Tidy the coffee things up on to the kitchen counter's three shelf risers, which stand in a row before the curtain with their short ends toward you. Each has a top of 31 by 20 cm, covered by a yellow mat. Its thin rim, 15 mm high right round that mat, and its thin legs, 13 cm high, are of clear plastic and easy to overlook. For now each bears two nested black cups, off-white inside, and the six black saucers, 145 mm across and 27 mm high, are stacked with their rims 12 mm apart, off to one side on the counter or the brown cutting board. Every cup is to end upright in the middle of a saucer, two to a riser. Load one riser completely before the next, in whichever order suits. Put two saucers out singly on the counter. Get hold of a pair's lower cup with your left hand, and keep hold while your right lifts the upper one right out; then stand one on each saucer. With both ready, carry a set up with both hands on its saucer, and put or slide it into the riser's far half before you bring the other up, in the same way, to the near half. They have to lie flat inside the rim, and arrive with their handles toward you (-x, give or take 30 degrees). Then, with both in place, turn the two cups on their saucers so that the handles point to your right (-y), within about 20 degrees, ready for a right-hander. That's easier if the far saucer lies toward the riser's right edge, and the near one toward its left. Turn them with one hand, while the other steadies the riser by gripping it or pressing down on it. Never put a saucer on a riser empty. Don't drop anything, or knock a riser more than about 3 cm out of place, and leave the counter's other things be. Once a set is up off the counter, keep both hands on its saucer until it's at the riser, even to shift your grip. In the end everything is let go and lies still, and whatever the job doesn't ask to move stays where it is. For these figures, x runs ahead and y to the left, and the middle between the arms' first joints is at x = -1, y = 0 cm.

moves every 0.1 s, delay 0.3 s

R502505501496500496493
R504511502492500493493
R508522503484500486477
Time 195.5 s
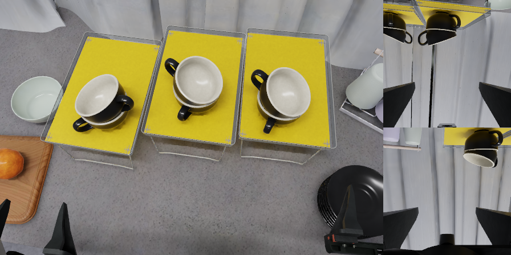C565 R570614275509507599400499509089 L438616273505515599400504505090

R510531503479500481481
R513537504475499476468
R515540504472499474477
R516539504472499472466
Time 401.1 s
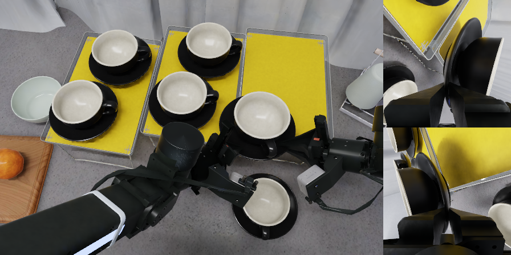C565 R550643310423552538537584460005 L529640309570550550534414538005

R527502521506499500496 L524498524506501499497
R522500517505499499496 L520496520506501499497
R514496511505499500496 L512492514505501499497
R508493507505499500496 L506489510506502499496
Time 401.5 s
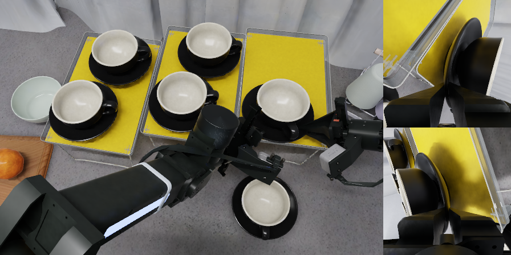C565 R560648319423552537538584460005 L540645318570551551534414539005

R504492505506499500496 L502488508506502499497
R504492505506500500496 L502488508506502498497
R504492505506500500496 L502488508506502498497
R504492505505500500496 L502488507506502498496
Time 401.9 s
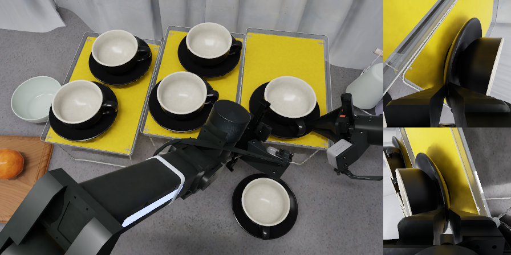C565 R564649321423552536538583460005 L543646320569552550534415540005

R504492505505500500496 L502489507506501498497
R503493504504500500496 L502490506505501498497
R503496502 L501492504503501498497
R502499501 L500495503
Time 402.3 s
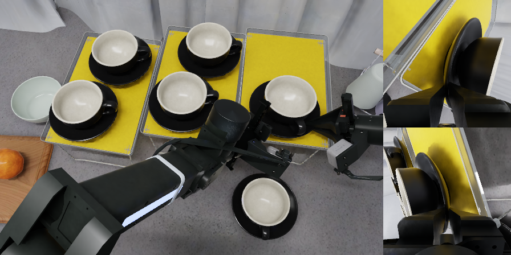C565 R564649322423552537538584462005 L543646321570551551535414538005

L500497502
L500497501
L500498501
L500498501
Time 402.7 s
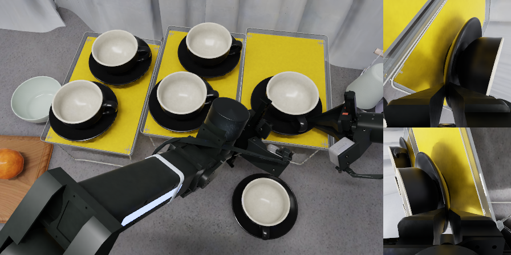C565 R564647323423550538538585465005 L543644322571549551534413535005

R506505503497500497496 L505502504498499502497
R512508506495500495496 L510505507495499504497
R512511504494500493496 L510509505494500505497
R508515500494500492496 L507512500494499506497
R504515498495500494514 L502513498496499505514
